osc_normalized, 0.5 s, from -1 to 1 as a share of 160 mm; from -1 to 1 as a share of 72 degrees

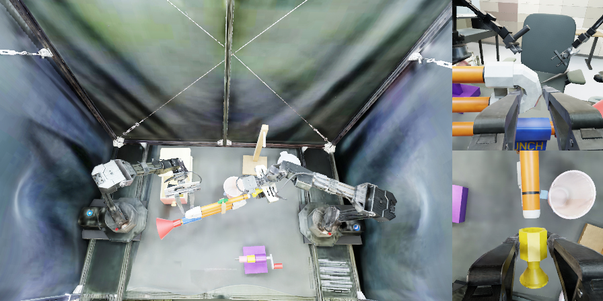R 77 -131 245, -12 36 -93, 95 31 -1, 27. L -3 147 220, -96 -28 4, -28 96 10, 25. Camera -228 11 1225, 45 -1 -89, 2 -100 3

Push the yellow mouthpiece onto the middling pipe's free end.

[-0.001, 0.023, -0.059, 0.022, 0.005, 0.008, 1.00, 0.000, 0.000, 0.000, 0.000, 0.000, 0.000, 1.00]
